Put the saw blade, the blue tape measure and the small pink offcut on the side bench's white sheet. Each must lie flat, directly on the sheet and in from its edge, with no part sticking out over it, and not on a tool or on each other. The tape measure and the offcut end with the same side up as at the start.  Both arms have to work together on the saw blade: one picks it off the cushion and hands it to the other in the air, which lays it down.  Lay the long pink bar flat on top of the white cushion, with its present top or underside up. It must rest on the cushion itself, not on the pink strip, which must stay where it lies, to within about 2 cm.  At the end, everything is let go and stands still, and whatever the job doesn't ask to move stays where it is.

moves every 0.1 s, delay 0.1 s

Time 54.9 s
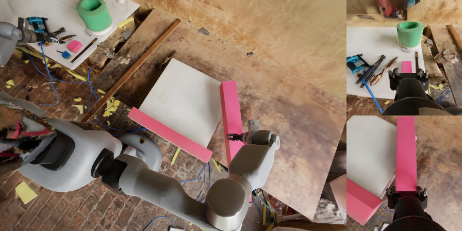C575 R592729278500598521600499502082e533609213 L298732452527579555589500455080e281648324

R474500525499491500490
R474501526500491501490
R473500527500491501490
R474500526500491500490
R474500527500490500490e497490521
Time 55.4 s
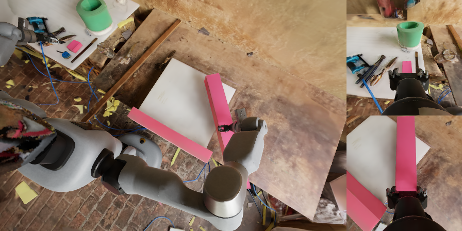C575 R580729291497598521598500518082e532604221 L298732452527579555589500455080e281648324

R474501526500490500490e497490523
R475501525500489500490
R474501526500489500490
R474500526499489500490
R473500527500489500490
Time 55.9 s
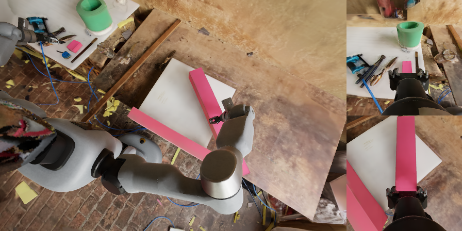C575 R567729304493598520593499536082e531601231 L298732452527579555589500455080e281648324

R474501526500489500490
R474501525500488500490
R474500526500488500490
R474500526500488500490
R474501526499487500490
